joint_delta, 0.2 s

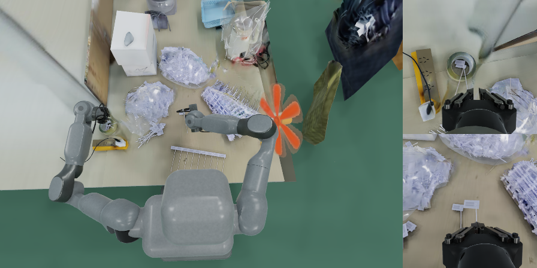R joints 32 70 -91 85 143 -11 47, 613 -7 82, 49 9 -87, 18 -98 0, 1. L joints 11 -30 9 -78 -152 4 -81, 577 479 163, 32 6 -95, 94 -17 31, 15. Camera 9 -39 1346, 36 -2 -93, -3 -100 1

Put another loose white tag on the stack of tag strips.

R522463491507482465471499 L507499511431522480501501
